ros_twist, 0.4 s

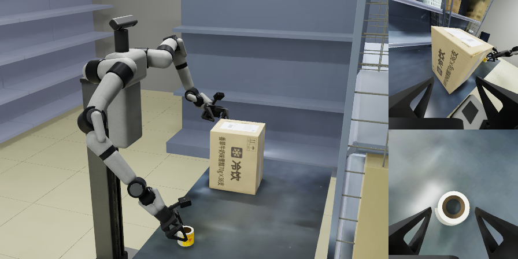R 391 -339 46, 55 33 -77, 52 -85 1, 89. L 320 353 253, 69 -67 -28, -62 -75 25, 89. Camera 923 -1650 967, -33 88 -34, 94 35 0

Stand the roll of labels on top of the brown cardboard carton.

right_twist: {linear: {x: 0.023, y: 0.009, z: -0.026}, angular: {x: 0.00, y: -0.01, z: -0.01}}
right_gripper: {position: 0.049}
left_twist: {linear: {x: 0.000, y: 0.000, z: 0.000}, angular: {x: 0.00, y: 0.00, z: 0.00}}
left_gripper: {position: 0.090}
